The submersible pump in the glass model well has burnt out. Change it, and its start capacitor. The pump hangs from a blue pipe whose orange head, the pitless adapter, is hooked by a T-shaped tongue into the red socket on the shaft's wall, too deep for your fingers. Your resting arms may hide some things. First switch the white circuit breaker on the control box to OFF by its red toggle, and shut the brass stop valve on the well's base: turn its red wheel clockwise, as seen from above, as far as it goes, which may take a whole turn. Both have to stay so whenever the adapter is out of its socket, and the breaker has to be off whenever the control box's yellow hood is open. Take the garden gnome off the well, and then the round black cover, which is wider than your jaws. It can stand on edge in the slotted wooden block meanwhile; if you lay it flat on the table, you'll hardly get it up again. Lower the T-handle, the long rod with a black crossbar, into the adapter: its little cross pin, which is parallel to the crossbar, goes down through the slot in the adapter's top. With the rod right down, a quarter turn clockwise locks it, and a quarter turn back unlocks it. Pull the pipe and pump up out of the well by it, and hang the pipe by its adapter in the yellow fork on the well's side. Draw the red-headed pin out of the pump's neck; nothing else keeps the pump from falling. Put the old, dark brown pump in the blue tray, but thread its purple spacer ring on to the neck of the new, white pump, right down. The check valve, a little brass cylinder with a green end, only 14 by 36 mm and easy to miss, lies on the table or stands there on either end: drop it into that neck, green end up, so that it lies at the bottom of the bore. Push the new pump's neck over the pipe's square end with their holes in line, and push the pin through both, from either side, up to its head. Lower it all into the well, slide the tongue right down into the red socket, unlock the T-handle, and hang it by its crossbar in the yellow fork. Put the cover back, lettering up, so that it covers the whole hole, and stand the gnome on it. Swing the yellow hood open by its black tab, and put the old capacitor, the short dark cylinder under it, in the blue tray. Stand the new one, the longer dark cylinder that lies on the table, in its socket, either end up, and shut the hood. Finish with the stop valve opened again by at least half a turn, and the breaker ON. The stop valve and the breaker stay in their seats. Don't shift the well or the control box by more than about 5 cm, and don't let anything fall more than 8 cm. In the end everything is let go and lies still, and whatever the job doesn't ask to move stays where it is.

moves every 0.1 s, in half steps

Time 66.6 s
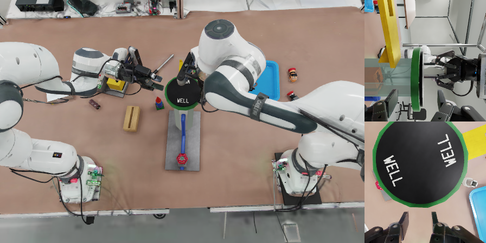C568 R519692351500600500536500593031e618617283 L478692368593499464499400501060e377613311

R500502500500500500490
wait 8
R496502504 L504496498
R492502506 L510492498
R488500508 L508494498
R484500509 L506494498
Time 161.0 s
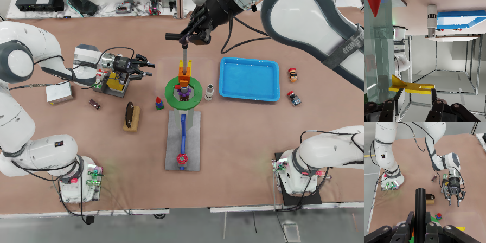C568 R498621360438579502504500600017e626614288 L463720405598500479521500598040e365629348

R492442496
R492442496
R492442494
R492442494
R492446492504498506490
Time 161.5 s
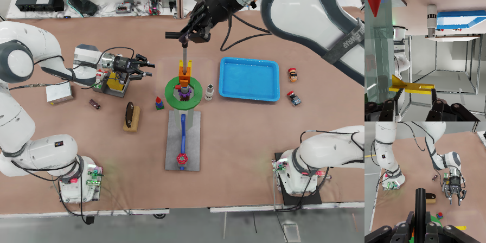C568 R498620361439579501504502600017e626614290 L463720405598500479521500598040e365629348

R494446492504498506490
R494448492504498506490
R494448490504498506490
R494448490504498506490
R494448490504498506490
R494448492504498506490
R494448490504498506490
R494452492
R496460494
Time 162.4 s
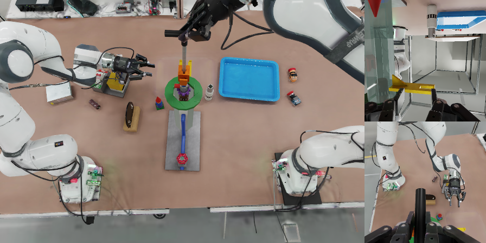C568 R498618360438578502504501600017e626614290 L463720405598500479521500598040e365629348

R496464494
R496464496
R496464494
R496464494
R496464494
R496464494
R496464494
R496468496
R498478498
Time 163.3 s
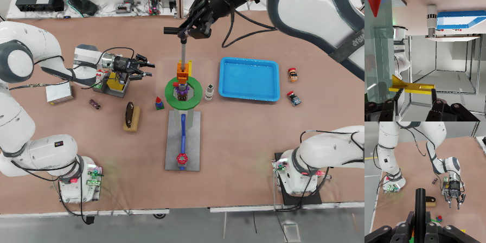C568 R497614359437577502503500600017e626614290 L463720405598500479521500598040e365629348

R498490500
hold
hold
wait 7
R500480502500506498490
R500460502500510498490
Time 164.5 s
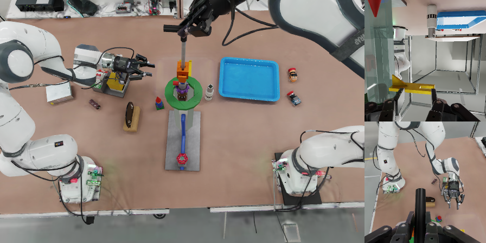C568 R497613360437578503505500600017e625613292 L463720405598500479521500598040e365629348

R498440502500512498490
R496430502500512498490
R496426504500512498490
R494428506498512500490
R494428508498512500490
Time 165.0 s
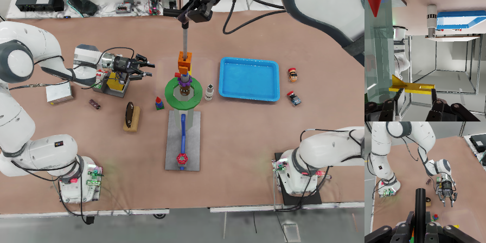C568 R498601360439579510515499599017e623613296 L463720405598500479521500598040e365629348

R494428508498510500490
R503436516498510500490
R511442524498510500490
R528460543498508500490
R542478556498508500490
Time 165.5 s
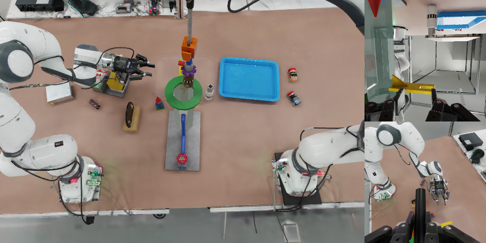C568 R502590366441579515524500597017e620613305 L463720405598500479521500598040e365629348

R532490543
R540498546500504500490
R544502544502502500490
R543502538
R549504542502500502490
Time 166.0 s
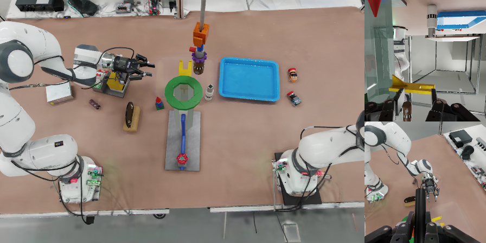C568 R511589377442580518530500595017e620613308 L463720405598500479521500598040e365629348

R552506546502500502490
R547508538502500502490
R544520546
R540530549502500500490
R532532543
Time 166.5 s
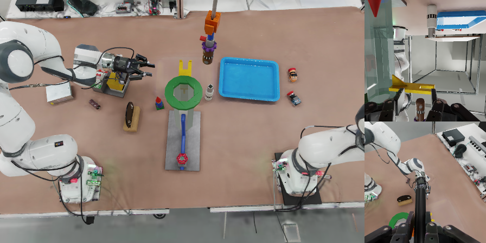C568 R520590389443580520533500594017e622613309 L463720405598500479521500598040e365629348

R524542549
R514550555502492502490
R504546548502492504490
R494554552502490506490
R484560555502488506490
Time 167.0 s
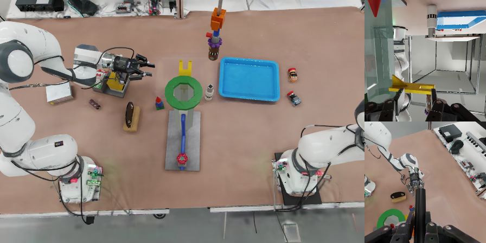C568 R524597400444581519532500595017e622613311 L463720405598500479521500598040e365629348

R482554547502488506490
R478560549502486506490
R476562551502486506490
R478554543502486506490
R474558543502486506490
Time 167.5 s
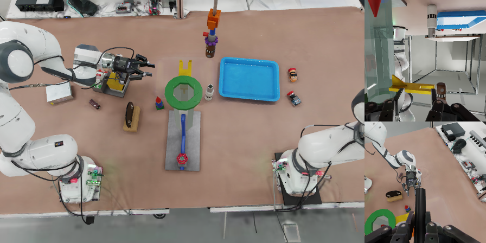C568 R522608412444581516528500596017e622613317 L463720405598500479521500598040e365629348

R468562543504484506490
R469556535504486506490
R455562526504484506490
R441566516502482506490
R442556504502484506490
